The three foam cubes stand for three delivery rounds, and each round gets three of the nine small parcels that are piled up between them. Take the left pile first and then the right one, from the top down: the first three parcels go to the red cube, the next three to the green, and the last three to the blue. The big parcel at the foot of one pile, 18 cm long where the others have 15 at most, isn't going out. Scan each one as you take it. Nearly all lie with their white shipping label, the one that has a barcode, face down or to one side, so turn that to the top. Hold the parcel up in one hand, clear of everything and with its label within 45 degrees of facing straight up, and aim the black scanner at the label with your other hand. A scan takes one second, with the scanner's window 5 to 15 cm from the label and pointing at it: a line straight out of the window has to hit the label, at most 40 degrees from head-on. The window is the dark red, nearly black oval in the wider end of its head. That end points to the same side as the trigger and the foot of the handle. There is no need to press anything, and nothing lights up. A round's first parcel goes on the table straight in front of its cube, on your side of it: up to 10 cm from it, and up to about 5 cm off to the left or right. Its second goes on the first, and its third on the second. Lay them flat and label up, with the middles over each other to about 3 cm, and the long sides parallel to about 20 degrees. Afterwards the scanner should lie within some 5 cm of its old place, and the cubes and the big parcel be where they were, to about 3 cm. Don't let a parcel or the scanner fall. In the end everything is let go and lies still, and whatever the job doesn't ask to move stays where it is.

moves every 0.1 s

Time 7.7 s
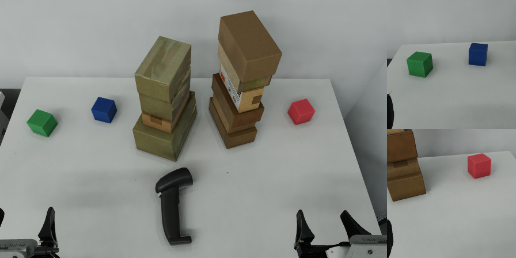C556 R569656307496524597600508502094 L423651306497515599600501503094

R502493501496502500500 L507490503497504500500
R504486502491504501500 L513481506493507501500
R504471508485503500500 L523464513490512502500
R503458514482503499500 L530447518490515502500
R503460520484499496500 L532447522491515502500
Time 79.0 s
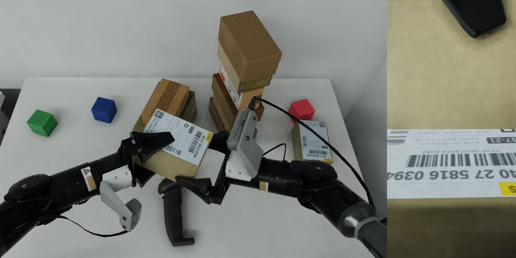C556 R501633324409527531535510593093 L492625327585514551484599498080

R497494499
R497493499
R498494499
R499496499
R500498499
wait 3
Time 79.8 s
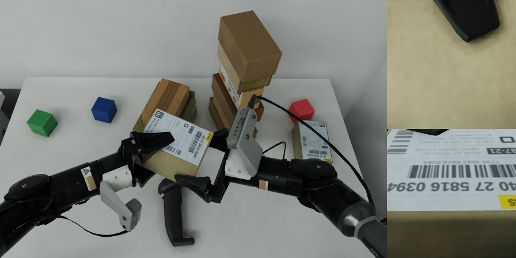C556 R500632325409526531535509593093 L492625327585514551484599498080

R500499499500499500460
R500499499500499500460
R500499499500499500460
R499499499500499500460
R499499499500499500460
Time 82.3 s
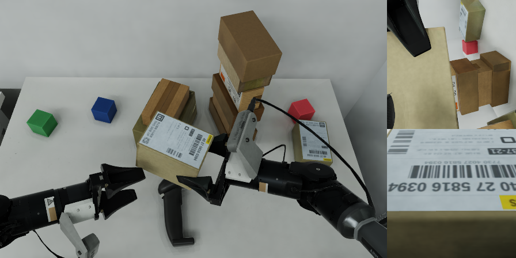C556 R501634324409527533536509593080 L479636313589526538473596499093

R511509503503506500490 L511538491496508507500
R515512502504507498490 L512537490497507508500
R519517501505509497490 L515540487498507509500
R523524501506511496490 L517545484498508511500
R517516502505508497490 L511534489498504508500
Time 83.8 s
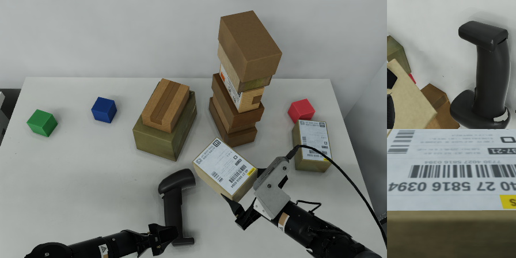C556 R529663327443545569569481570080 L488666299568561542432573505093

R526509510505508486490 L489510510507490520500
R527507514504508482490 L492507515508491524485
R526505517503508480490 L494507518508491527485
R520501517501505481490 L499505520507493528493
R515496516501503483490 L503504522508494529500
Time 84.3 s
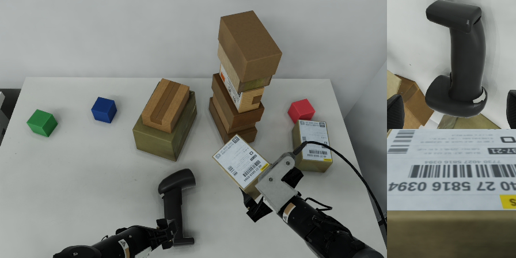C556 R541668332465556575573466560080 L488668303545573552416554497078

R506495511501500489490 L506503522508495529500
R500495506502497493490 L506503521507497527500
R496495504503496497490 L503501518507498522500
R494494503504495498490 L500501514507500521500
R493493504505495498490 L499501512506500520500
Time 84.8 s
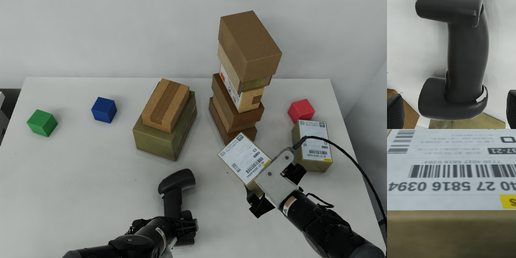C556 R544668334472561574572462558080 L494671308519582554404528491078

R493494504505495498490 L498500512506500519500
R494494503504495498490 L497498512506500518500
R496495503503497500490 L496497512507501518500
R497497502 L495497512507501520500
R498499501 L493496513507501519500
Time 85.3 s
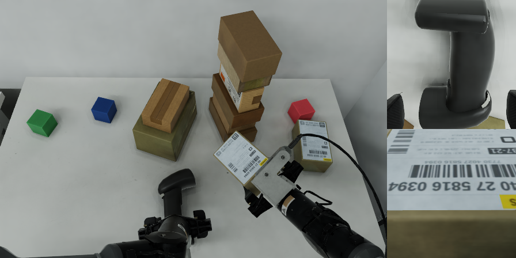C556 R542667335469559575568459560080 L497674310504585553401512489078

L491494512507501515500
L489491511508502511500
L488489510508502509500
L488489510508502508500
L488489510508502508500
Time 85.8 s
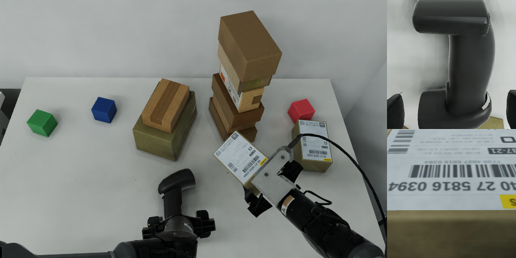C556 R542667335469559575568459560080 L497675310499585553401506488078

L488489510508502508500
L490489510507503507500
L493491509506503504500
L496493506505502502500
L498495504503501501500
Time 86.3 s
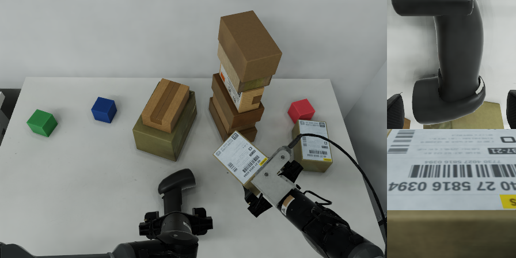C556 R542667335469559575568459560080 L495672312496581558400501491078

L497498501
L498500500
hold
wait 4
L499509509
L498519518501501499500
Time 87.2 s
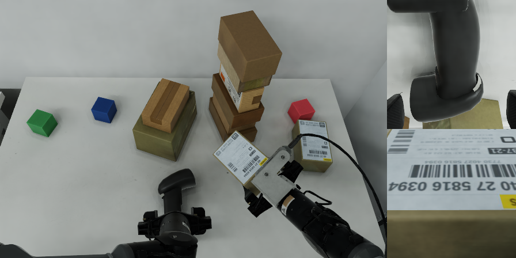C556 R542667335469559575568459560080 L494673313496581559400501491078

L499527523
L499533525
L500531521
L501527518
L501522514
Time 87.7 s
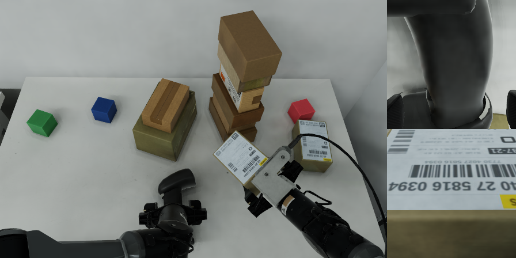C556 R542667335469559575568459560080 L493683321497580560400501493078

L500519512
L500513508
L500508505
L500505502499499500460
L500504502499499500460
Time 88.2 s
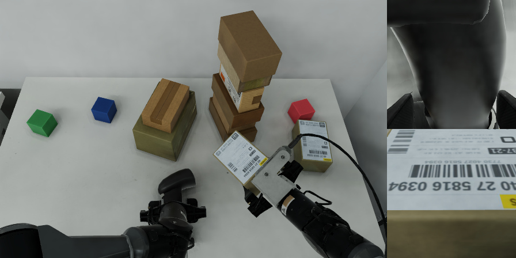C556 R542667335469559575568459560080 L493686323497580560400501493059

L500504502499499500460
L500504502499499500460
L500503501499499500460
L500503501499499500460
L500492501
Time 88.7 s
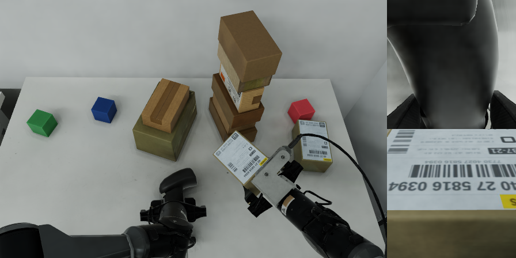C556 R542667335469559575568459560080 L494686324497580560400502493054

L500481500
L501465500500500500490
L502450500501502500490
L503447504505504501490
L504452506507507503490
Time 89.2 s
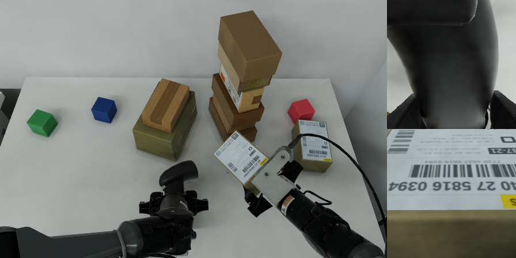C556 R542667335469559575568459560080 L494676325496580560400498495054

L504457508508508505490
L506458508509510505490
L506452511511513508490
L505447514514515510490
L502449517516515513490
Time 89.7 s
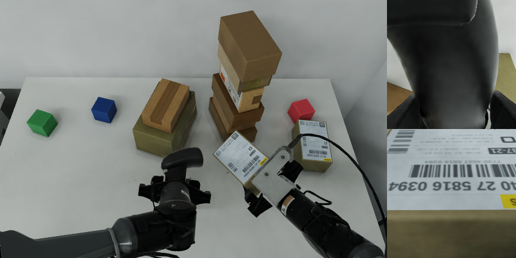C556 R542667335469559575568459560080 L494663329495573568401486508054

L500453519517515513490
L499459519517515513490
L499463519517516513490
L498466517517516514490
L498469515517515515490
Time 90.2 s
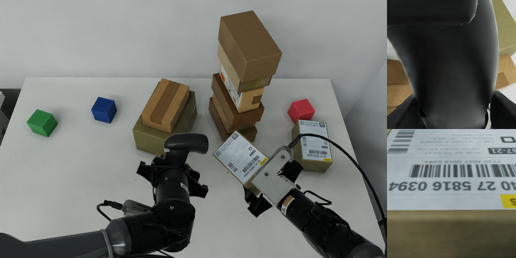C556 R542667335469559575568459560080 L494654335497560580409465523054

L500470512517515516490
L501469509518515516490
L501468507518515516490
L501467506519514516490
L502466504519514516490
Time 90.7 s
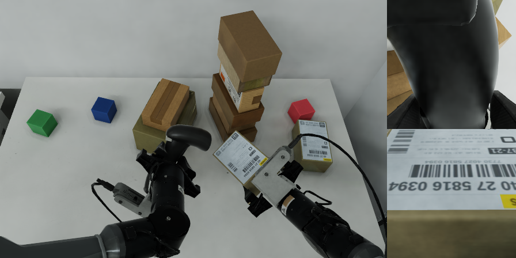C556 R542667335469559575568459560080 L493649339501545589424442530054

L502465503520513516490
L503467501518511515490
L503469500516510513490
L502473500513506509490
L500476500510503505490
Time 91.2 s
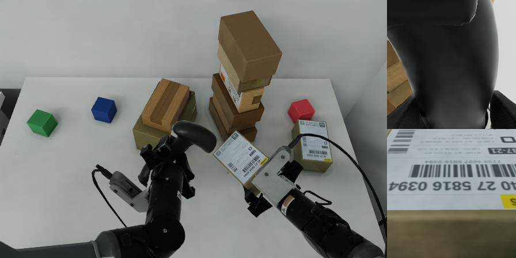C556 R542667335469559575568459560080 L494645339507534594439427531054

L499477500508501502490
L498479500507501502490
L498479500507500501490
L498479500507500501490
L498482500506500501490
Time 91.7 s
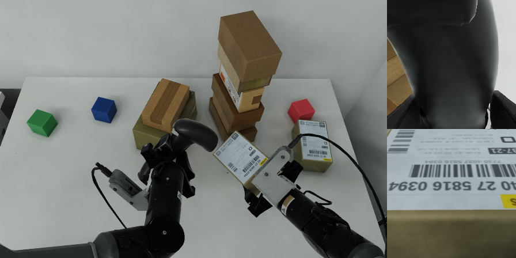C556 R542667335469559575568459560080 L494643339508532594440426530054

L497487500505499501490
L498492500
L500497500
hold
hold
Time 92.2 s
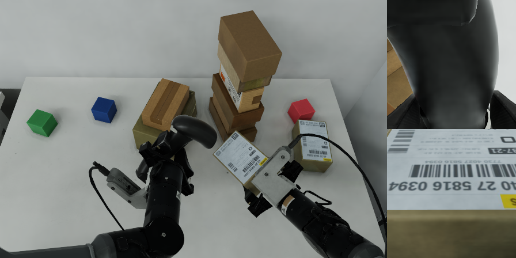C556 R542667335469559575568459560080 L493640339507528596441424526054

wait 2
R509496508502504502490 L498505499496498495490
R517493516503508505490 L495510497493496491490
R527488520505513508490 L492514495490493487490
R533484521506516510490 L490517494488492484490
R526485516505512508490 L493515495490494487490
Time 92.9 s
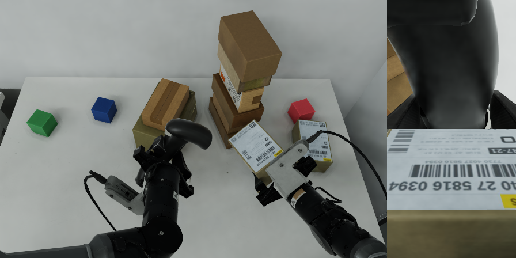C556 R550665340476553581579462548080 L491643338503534594431433527054

R528484511505513508490 L493515495489493486490
R533481507505513508490 L492518494488492485490
R527483504505511506490 L494516495490493487490
R528479504506512508490 L495517494489491486490
R531477506507513508490 L495518494488489485490
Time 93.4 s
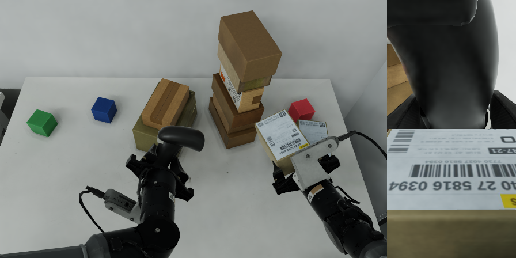C556 R563660343487549586590470530080 L489647335500544590419448525054

R525481505506511508490 L496515495491492488490
R518484507505508507490 L497514496492493490490
R515486510505507506490 L498514497493493491490
R516486512506508507490 L498515496492492490490
R517488513505508508490 L499516496492491490490
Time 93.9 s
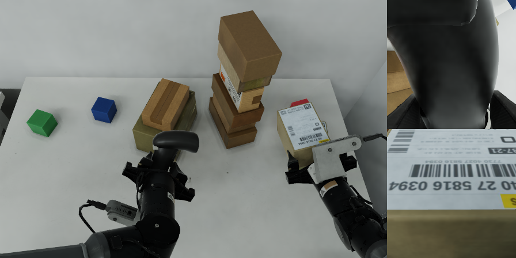C556 R570657345494545589596478517080 L487650334497550586411459521054

R523491519505512511490 L500521494489489488490
R529492525506514514490 L501526492487487486490
R533495528507516515490 L505533489484487483490
R534497528508516514490 L509537487483487482490
R527506522507512510490 L513541485482488481490
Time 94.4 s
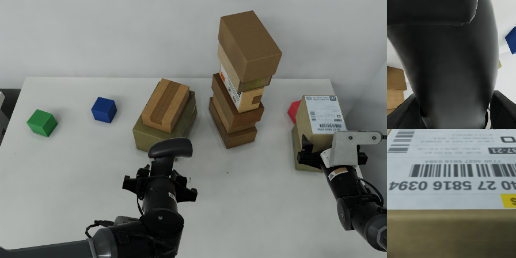C556 R581659354504542591600495497080 L487656330492562578403476509054

R520513516506508506490 L517544484482488480490
R510515509505504502490 L519546482481489480490
R504514504504501499490 L520548481481488480490
R501511501504500498490 L519547482483489482490
R500507500504499498490 L518546484485490484490
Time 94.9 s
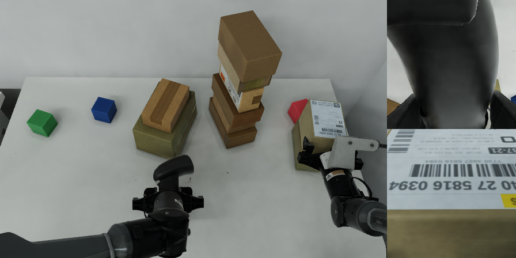C556 R585669358509541591599502490080 L491672324494578562400498494054

R499503501504499498490 L513542490490494488490
R499500501503499498490 L508541493493497492490
R500497500503499498490 L505536495495498494490
R499497499502499498490 L505532495495499495490
R499497499502500498515 L504527495495499495490
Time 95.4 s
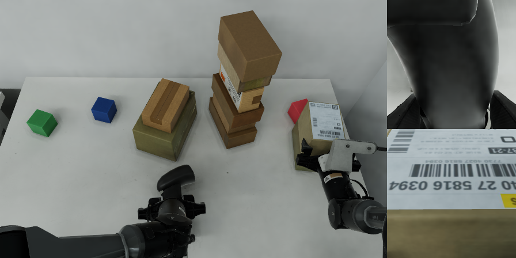C556 R585671358509539592599502490080 L493682323495580560400501491054

R499498499501500498515 L503525494495498495490
R498497497501499499513 L503521494495498495490
R497495497 L502517494495498495490
R495491487 L502515493495498496526
R494487478501498499500 L501515493495498496526
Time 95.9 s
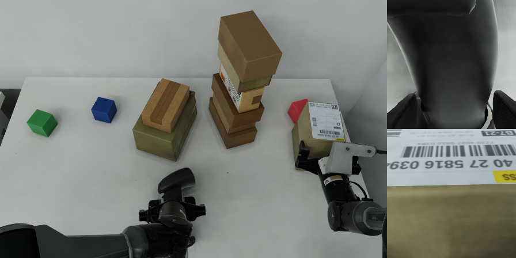C556 R586673357510540591599502489093 L493685324496580560400502490058

R493482467 L501514491494498496521
R493479462 L501513489494498497500
R493483465500498499500 L500513488493498497500
R494482474 L501504482493498497500
R494480480 L503494476493499497500
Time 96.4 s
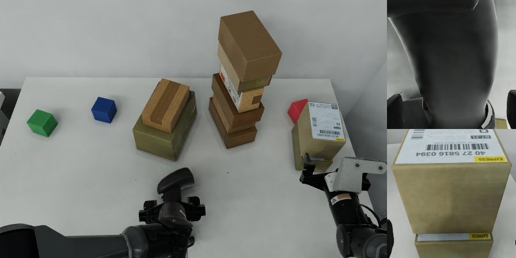C556 R584665344509539592599502489093 L493684323495580560400501491079

R497468493 L505481466494499496500
R499459503 L506472461494499496500
R500468506 L509475468493493490500
R500481503 L512481478492488486500
R500493499 L514488489492484482515
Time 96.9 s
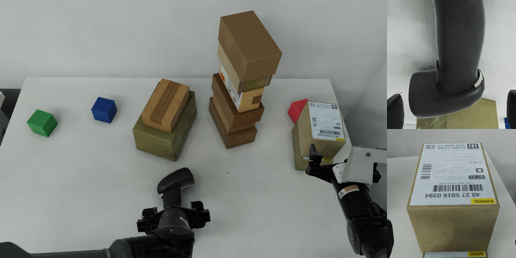C556 R584655344509540591599502490093 L495671315497581559402508484083

R499496499 L516491495492481480515
R499495500 L517492499492480478507
R500494500 L518491500492480477500
R500495500 L518491502492481477500
R500497500 L519491502492481477500
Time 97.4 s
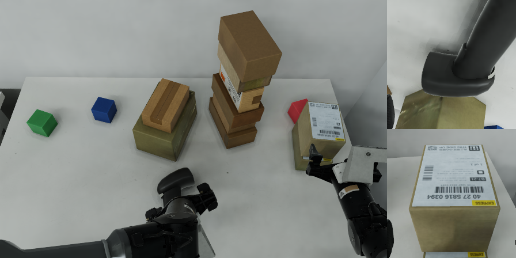C556 R584654344508540591600501491093 L499664317501583556413528460093

L519491504492481476500
L519490505492481476500
L518489507492481476500
L517488509492481476500
L515488511492481476500
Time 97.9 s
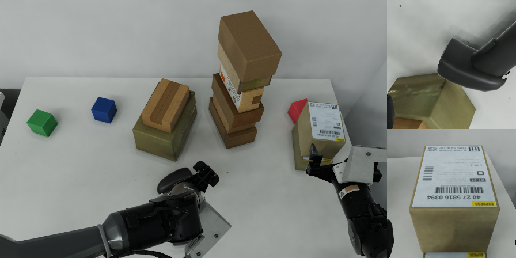C556 R584654344508540591600501491093 L501658321505584554432542441093

L515487512492481476500
L514486513493481475500
L513485515493481475500
L511484517493481475500
L510482518494481475500
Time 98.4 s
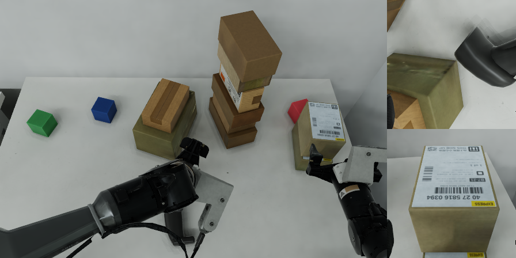C556 R584654344508540591600501490093 L500650329507585552464551422093

L508482519495481475500
L507481521495481474500
L506481522495481474500
L506481523496481474500
L507483523496481474500
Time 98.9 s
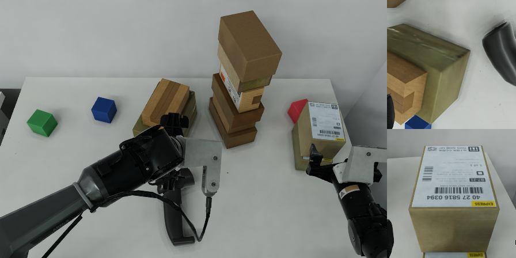C556 R584654344508540591600501490093 L495645337508586551494552415093

L508484524497481474500
L510485526497482473500
L512487527498482473500
L512490528498482473500
L513491529499482472500
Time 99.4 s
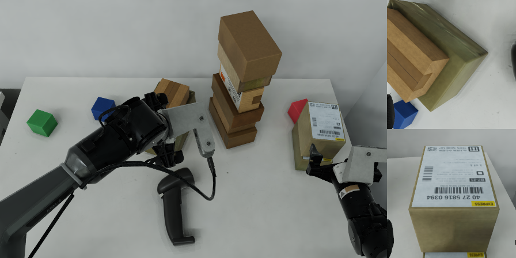C556 R584654344508540591600501490093 L489640347510585551531546417093

L514491530499482472500
L515491532500482472500
L516492533500481472500
L516493534501481471500
L516495534501481471500
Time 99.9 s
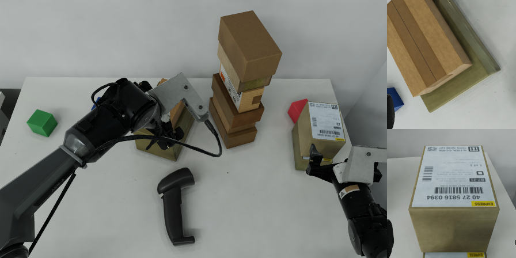C556 R584654344508540591600501490093 L486641356511585551562534429093

L516495535502481471500
L515495535502481471500
L515494535502482472500
L516491528504487476500
L516490526505489477500
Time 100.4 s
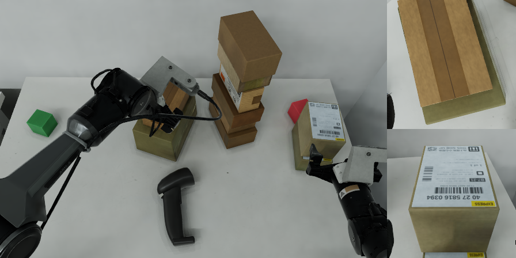C556 R584654344508540591600501490093 L483644365512585551582520447093

L516489524505490478500
L516488524505491478500
L516487523506492479500
L518486520507494481500
L518485520507495482500
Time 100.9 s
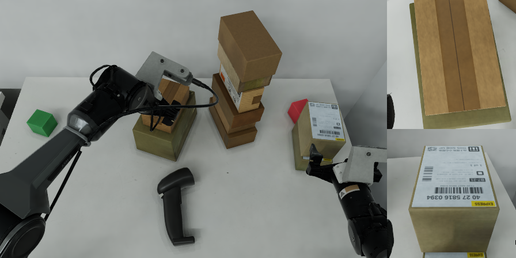C556 R584654344508540591600501490093 L481646368512585551589513456093

L517485520507495482500
L516485521507494481500
L516485521507494481500
L518484518507496483500
L519483516508498484500
